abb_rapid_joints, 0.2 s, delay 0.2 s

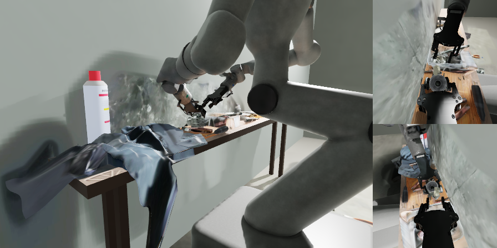R joints 0 49 -35 -102 18 9 42, 315 -65 106, 18 80 -58, 98 -21 1, 40. L joints -2 31 35 -94 -2 11 -48, 321 11 68, 17 -81 -57, -98 -20 0, 52. Camera -275 787 200, 64 -75 -18, -76 -65 0
T_ROB_R: MoveAbsJ [0.0,49.1,-34.9,-102.1,17.6,9.2,41.8], vmax, fine, tool0;
T_ROB_R: g_MoveTo 39.8;
T_ROB_L: MoveAbsJ [-2.3,31.1,35.2,-93.7,-1.8,11.0,-48.2], vmax, fine, tool0;
T_ROB_L: g_MoveTo 51.9;

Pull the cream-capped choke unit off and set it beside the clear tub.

T_ROB_R: MoveAbsJ [0.7,47.9,-35.4,-102.1,17.2,10.2,41.2], vmax, fine, tool0;
T_ROB_R: g_MoveTo 40.6;
T_ROB_L: MoveAbsJ [-2.2,31.2,35.2,-93.6,-1.7,11.2,-48.2], vmax, fine, tool0;
T_ROB_L: g_MoveTo 11.1;
